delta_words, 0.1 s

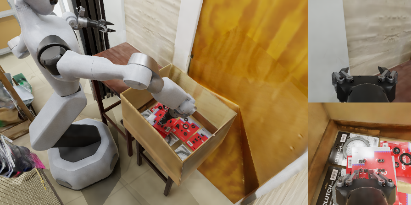R 80 967 687, -35 90 26, 59 0 81, 26. L -251 696 1313, 93 27 24, 25 1 -97, 90. Camera 846, 4 75 66, 100 -5 0

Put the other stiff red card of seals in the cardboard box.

R right 2 down 1 away 2 tipaway 1 cw 1 open 19
